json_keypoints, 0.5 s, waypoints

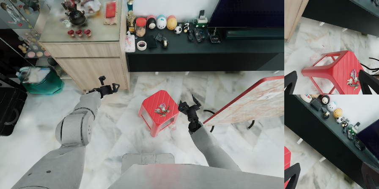R 512 -245 387, 97 5 -25, 21 -72 67, 89. L 649 271 304, 63 -49 -60, -12 -83 55, 89. Base. Camera 159 62 1266, 40 0 -91, 0 -100 0
{"right": {"points": [395.6, -250.4, 417.5, 500.2, -205.6, 350.8, 523.0, -283.9, 423.5]}, "left": {"points": [573.6, 330.6, 376.4, 642.4, 226.4, 334.2, 655.8, 316.5, 274.3]}, "base": [0.0, 0.0, 0.000]}

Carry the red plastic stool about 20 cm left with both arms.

{"right": {"points": [387.2, -253.6, 388.1, 492.3, -207.6, 323.2, 515.6, -280.4, 401.2]}, "left": {"points": [579.3, 329.3, 342.0, 646.8, 222.5, 304.6, 658.6, 308.6, 238.9]}, "base": [-0.2, 0.0, 0.000]}
